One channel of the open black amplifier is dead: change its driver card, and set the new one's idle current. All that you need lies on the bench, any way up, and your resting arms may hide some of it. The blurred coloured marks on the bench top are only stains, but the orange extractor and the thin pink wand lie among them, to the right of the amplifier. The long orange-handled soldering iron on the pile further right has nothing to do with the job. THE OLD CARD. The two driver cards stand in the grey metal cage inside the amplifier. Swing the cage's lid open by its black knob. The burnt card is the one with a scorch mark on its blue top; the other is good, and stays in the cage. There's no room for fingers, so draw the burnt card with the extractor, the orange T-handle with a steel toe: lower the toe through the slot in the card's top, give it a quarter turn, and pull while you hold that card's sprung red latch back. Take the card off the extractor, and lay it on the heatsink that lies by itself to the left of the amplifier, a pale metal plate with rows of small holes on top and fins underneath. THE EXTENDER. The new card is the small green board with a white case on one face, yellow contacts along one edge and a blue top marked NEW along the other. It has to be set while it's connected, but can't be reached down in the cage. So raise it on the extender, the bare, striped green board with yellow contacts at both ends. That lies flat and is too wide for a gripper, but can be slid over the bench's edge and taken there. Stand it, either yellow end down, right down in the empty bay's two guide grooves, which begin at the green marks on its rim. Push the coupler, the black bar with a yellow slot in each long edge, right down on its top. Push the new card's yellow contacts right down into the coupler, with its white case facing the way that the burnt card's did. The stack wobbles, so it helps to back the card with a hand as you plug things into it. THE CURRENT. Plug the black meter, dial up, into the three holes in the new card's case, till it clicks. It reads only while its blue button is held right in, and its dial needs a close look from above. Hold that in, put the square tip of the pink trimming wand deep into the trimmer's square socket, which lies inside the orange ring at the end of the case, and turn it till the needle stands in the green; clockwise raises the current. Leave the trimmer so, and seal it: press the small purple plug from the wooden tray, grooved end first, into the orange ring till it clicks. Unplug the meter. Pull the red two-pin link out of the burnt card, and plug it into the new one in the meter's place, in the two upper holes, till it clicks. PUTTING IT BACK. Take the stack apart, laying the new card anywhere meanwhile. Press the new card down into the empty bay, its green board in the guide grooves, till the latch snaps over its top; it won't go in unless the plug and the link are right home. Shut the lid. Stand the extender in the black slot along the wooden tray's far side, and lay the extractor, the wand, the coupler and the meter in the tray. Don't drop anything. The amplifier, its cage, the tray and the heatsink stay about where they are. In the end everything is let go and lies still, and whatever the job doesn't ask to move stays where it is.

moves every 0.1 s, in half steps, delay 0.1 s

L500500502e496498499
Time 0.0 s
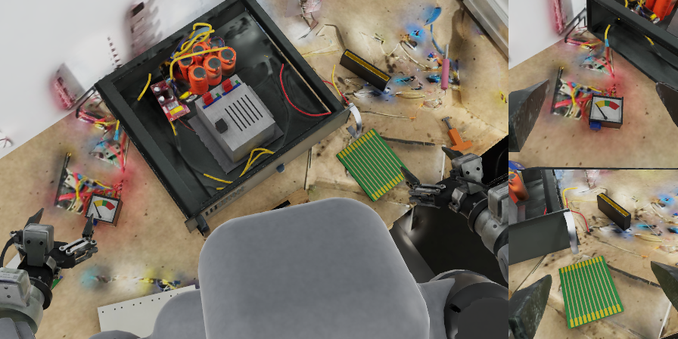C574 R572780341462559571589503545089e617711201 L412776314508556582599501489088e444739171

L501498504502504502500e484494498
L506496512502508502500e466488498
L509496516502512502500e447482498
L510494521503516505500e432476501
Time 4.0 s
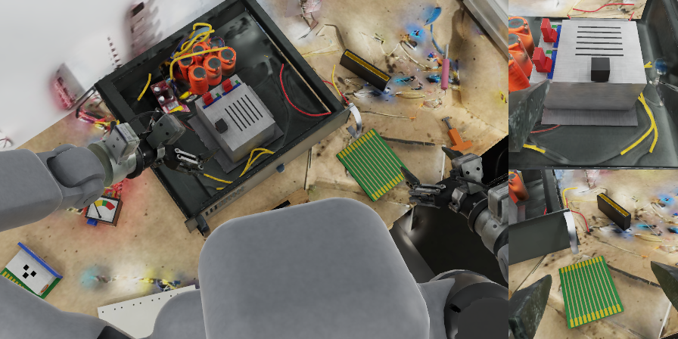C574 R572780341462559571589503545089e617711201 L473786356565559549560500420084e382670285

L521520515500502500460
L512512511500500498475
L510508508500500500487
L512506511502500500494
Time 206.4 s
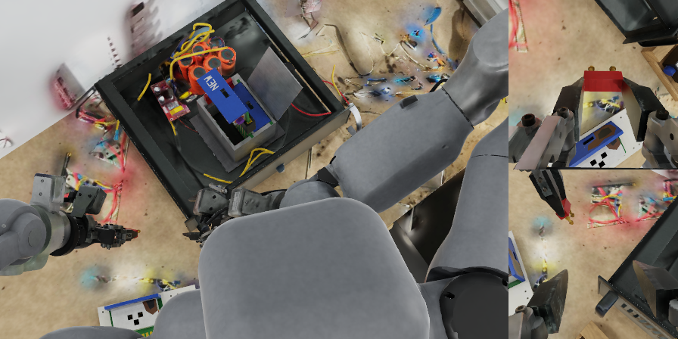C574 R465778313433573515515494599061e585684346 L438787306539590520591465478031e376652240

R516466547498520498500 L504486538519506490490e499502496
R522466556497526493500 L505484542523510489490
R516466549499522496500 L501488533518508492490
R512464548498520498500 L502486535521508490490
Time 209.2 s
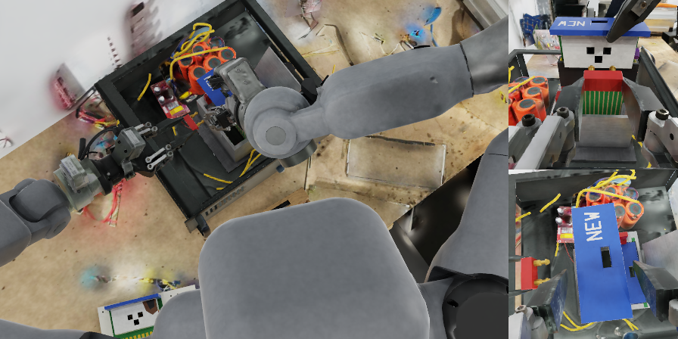C574 R482765363471584545580495560061e588673344 L466770353578521559560500420031e370686262

L513502513
L512502511
L510502508e499518496
L510502510e499520494
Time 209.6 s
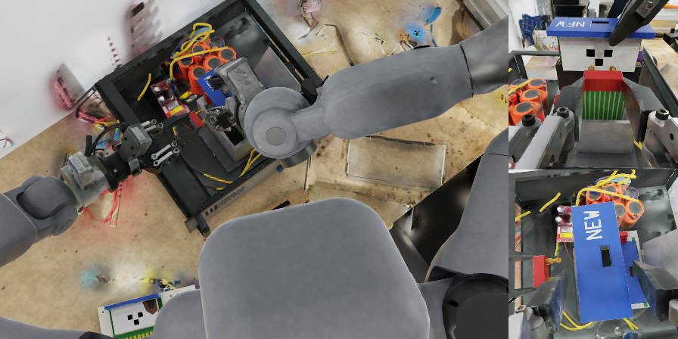C574 R482765363471584545580495560061e588673344 L469771355578521559561500420031e370688263

L508500510
L508502510
L507502506
hold
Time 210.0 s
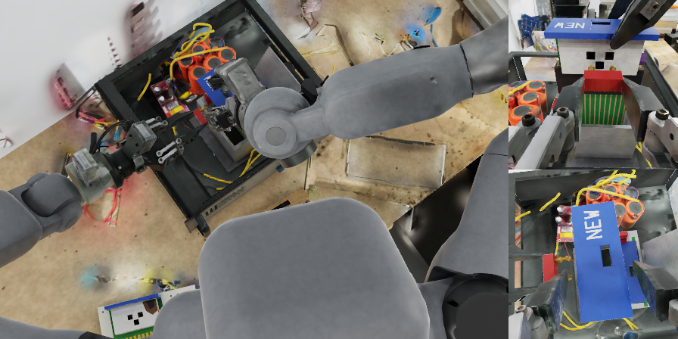C574 R482765362471584545580495560061e588673344 L470771356578521559561500420031e370691263

hold
hold
R500500500498500500460
R500500500498500500460
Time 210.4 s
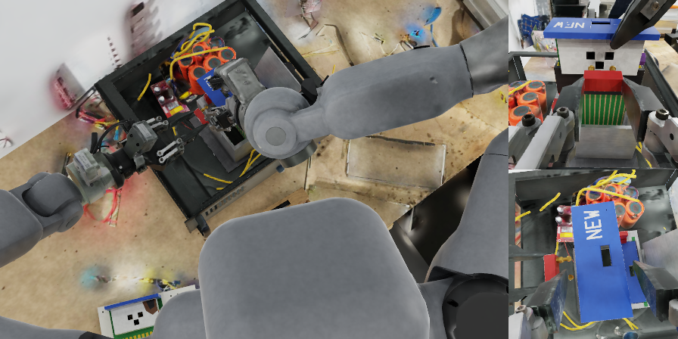C574 R482766362471585545580496560057e588673344 L471771357578521559561500420031e370691263

R500498502500500500460
R498498502500500500460
R498498502500500500460
R498498502500500500460
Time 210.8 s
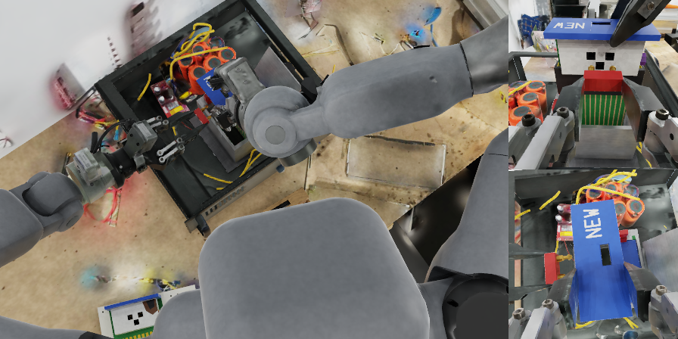C574 R482766362471585544580496560042e588673344 L471771357578521559561500420031e370691264

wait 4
L503500503
L506500508
L508500508
L505500507
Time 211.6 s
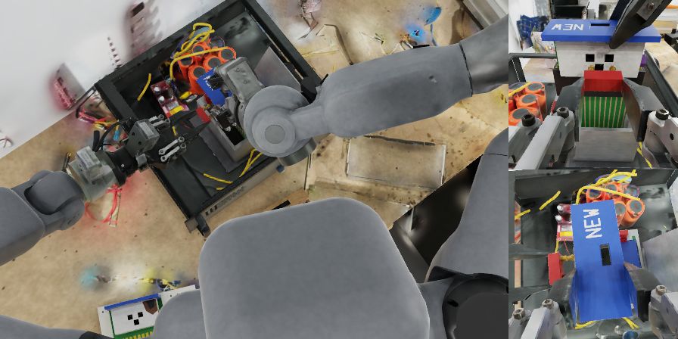C574 R482766362471585544580496560042e588673344 L472771357578521559560501420031e371691265

L505500507
L506500508500502500490
L508500508
L508500508e502510502
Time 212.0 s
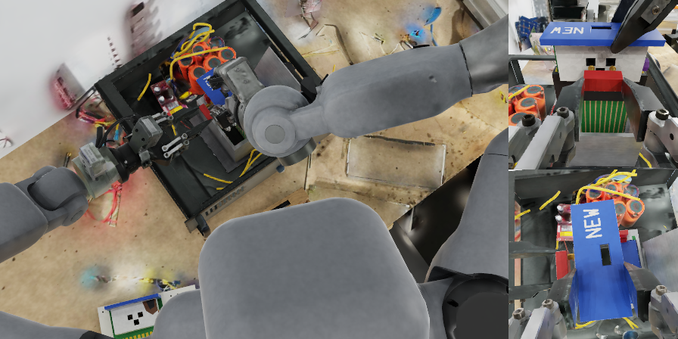C574 R482766362471585544580496560042e588673344 L473771359578521559560501420031e371691266

L508500508e500510500
L507500506
L507500506
L509500506
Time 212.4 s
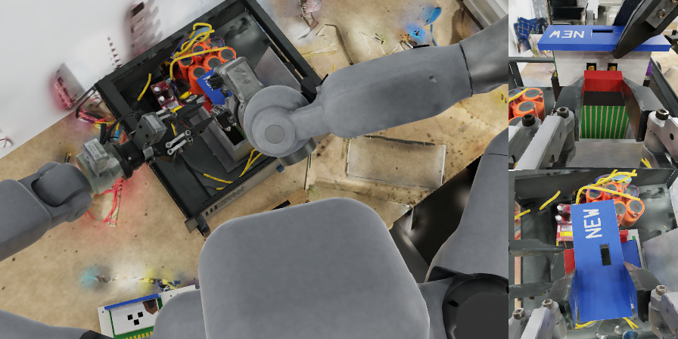C574 R482766362471585544580496560042e588673344 L475771360579520558560501420031e372693267

L507500506
L507500506
L508498508
L507498506
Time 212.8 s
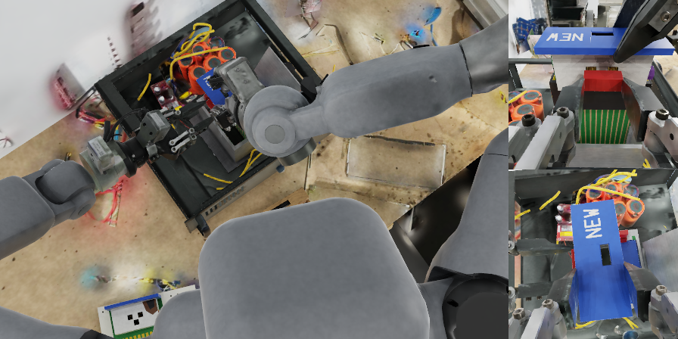C574 R482766362471585544580496560042e588673344 L476771361579521558559501420031e372693269

L509498506
L510498508
L509498506
L503498503
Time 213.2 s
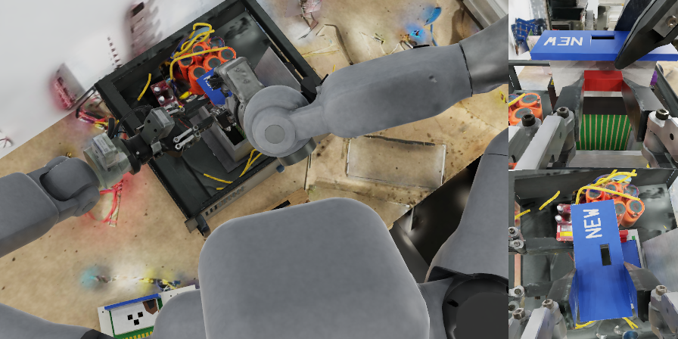C574 R482766363471585544580496560042e588673344 L478771363579521558560501420031e373693271

L503498503
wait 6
R498500500500500500524 L502500500500500500515
R500500500500500500524 L500500500500500500515
R515500481500500500521 L481500485500500500513
R529500461500500500508 L459500470500500500505
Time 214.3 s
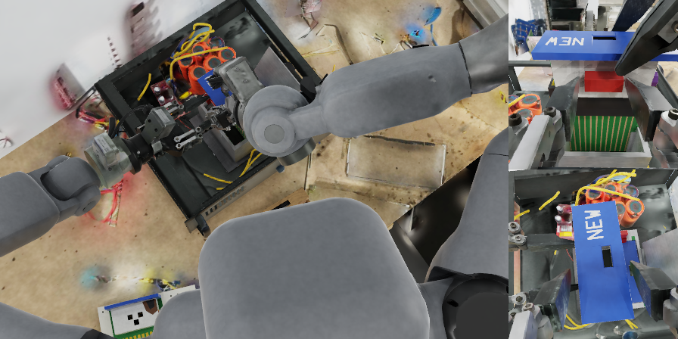C574 R482766362471585544580496560059e588673344 L478770362579520558559501420042e373693270

R538500451 L463520473494498509500
R540498451 L480536481488500516500
R539500453 L509546498483500521500
R537500455 L522554511480500524500
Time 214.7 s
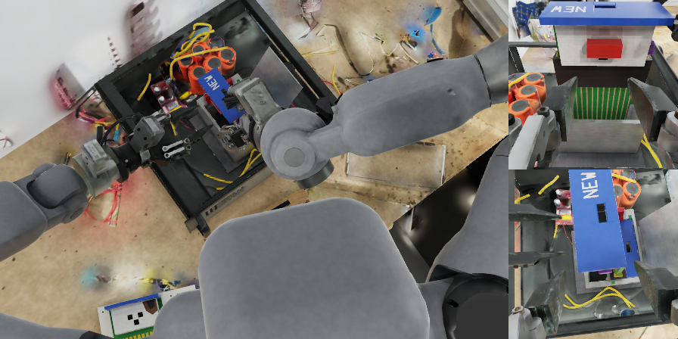C574 R489766353471585544580496560063e593673342 L472776359576530558560501420044e371691266

R525500469 L529532508486502515500
R516510491506500508500 L521528509489500512500
R515516507511500513500 L516534510489500514500
R521528497506500510500 L521530509491502514500
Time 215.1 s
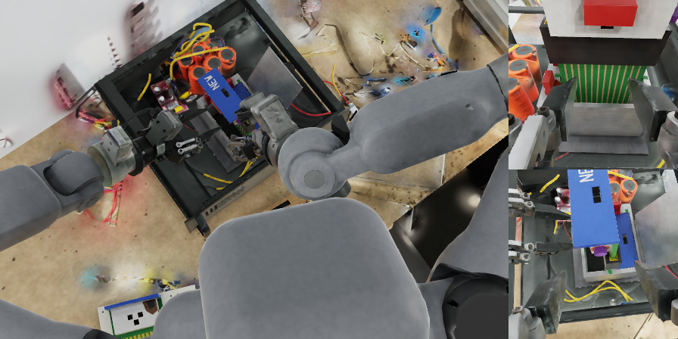C574 R492766350468582548580496560063e597674340 L476785361571545553560500420044e374690274

R517524496505500507500 L512522511493500513500
R511516496 L508512508494500507500
R511516498503500505500 L503504505
R507514504506500508500
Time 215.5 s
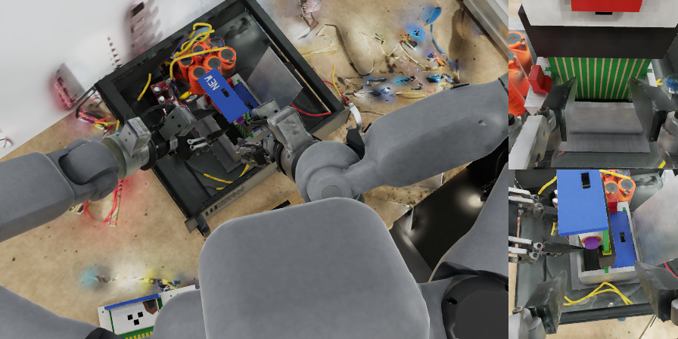C574 R494769351463578551579498561063e602678338 L479789362568553551559501420044e376689279

R513520499505502507500
R510516500503502507500
R511516498503500505500
R510514502503500505500
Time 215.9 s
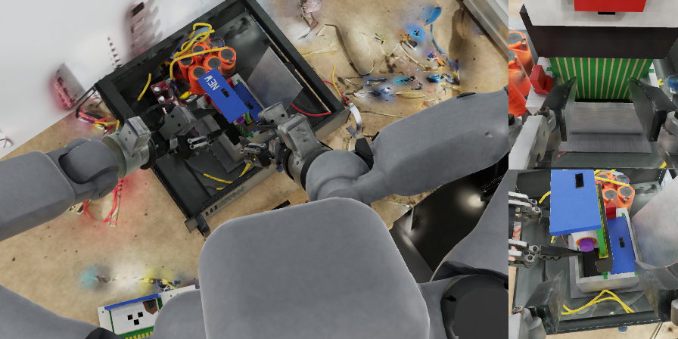C574 R495772352459573555580499560063e605681337 L479789363568553551559501420044e376689280

R508516500503500505500
R508510500
R507508497
hold
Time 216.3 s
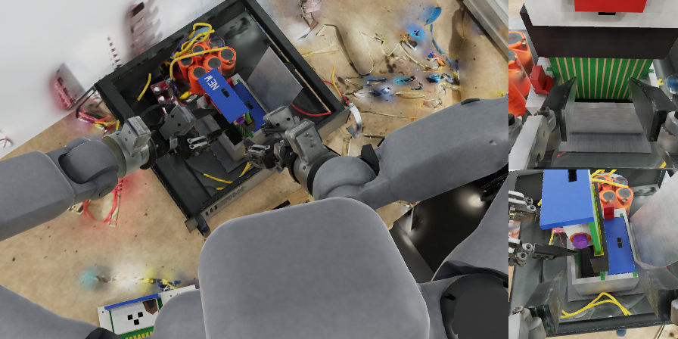C574 R496774352457571556580500561063e607683336 L479789363568553551559500420044e376689280

hold
hold
R492514508500502500471 L510510508500500500469
R483528519500502502471 L521520515500500500469
R486524515500502500478 L518516512500500500477
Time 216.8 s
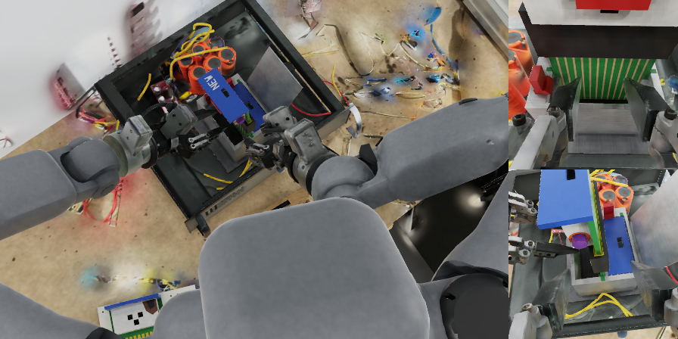C574 R495775353457571556580500560049e606684336 L480790363568553551559500420029e377689281

R491520514500502500493 L514512511500500500492
R489520514 L513510513
R488520516 L518510512
R492512508 L510506508e514496521
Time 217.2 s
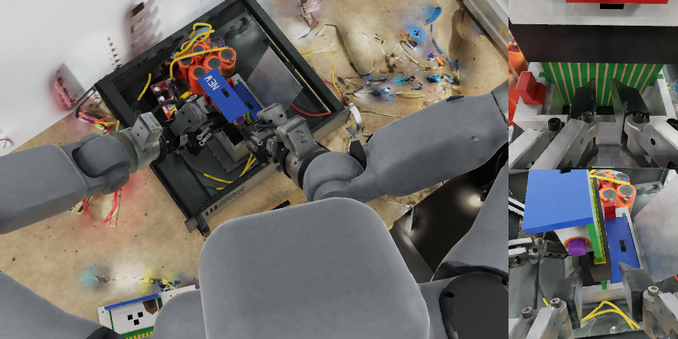C574 R493780356458571557580501559036e603686339 L483793366568554550559500419014e380691286

R494508507 L505502505e511490517
R492508508 L502502502
R492510508
R492508506 L503500503
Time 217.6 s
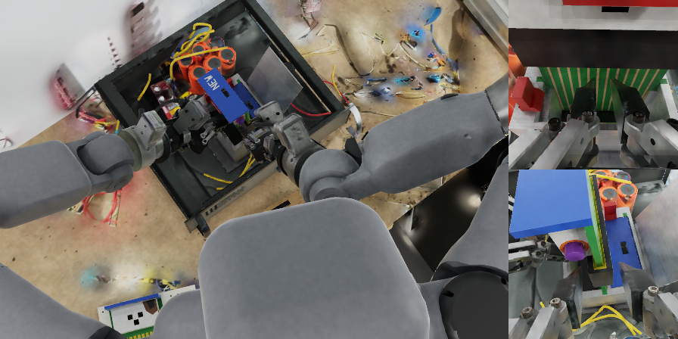C574 R492782358458571557581501559036e601687339 L484794367568553550559500419014e381690288

R492508506 L503500503
R492508508 L503500503
R494506507
R495502503 Le506492510
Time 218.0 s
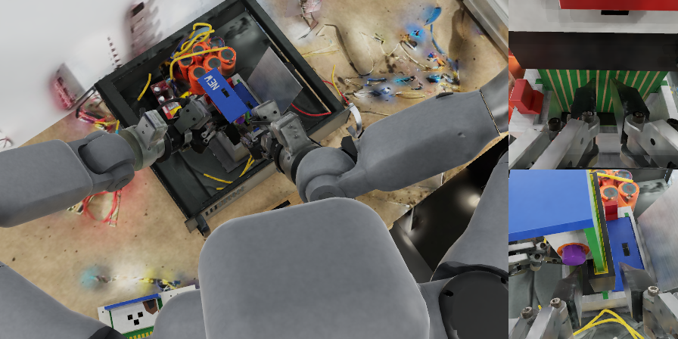C574 R491784359458571557580501559036e600688340 L484794367568553550559500419014e382690289

Le506492510
hold
hold
hold
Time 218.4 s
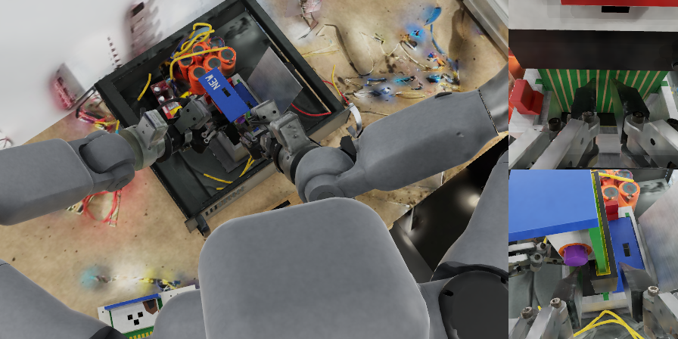C574 R491784360458571556580501559036e599689340 L484794367568553550559500419014e382689290

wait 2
R500498502500500500465 L504498501
R500500500500500500465 L503498503
R500500500500500500476 L503498503
R498498498500498500481 L504498501
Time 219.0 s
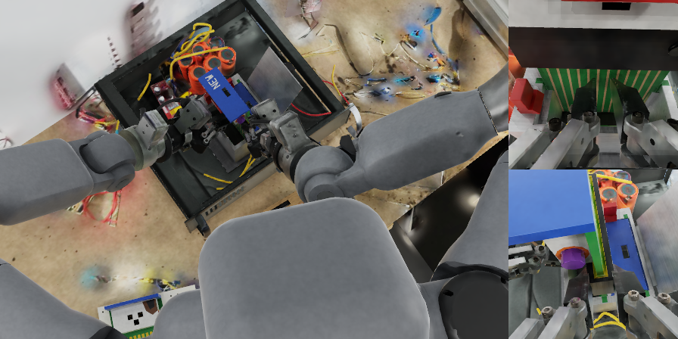C574 R491784360458571557581500559020e599689340 L484794367568553550560500420014e382689290

R497498497500498500481 L504498501
R497498495500498500481 L504498501
R497498495 L504498501
R497500495 L504498501
R497500495 L504498501
R497498497 L504498501
R497498495 L504498501
R497498495 L504498501
R497498495 L504498501
R497498495 L504498501
R497498495 L504498501
R497500497 L504498501
R497500497 L504498501
R497492497 L504498501
R497486497 L502498500
R497480497 L502498500
R496476499 L503496503
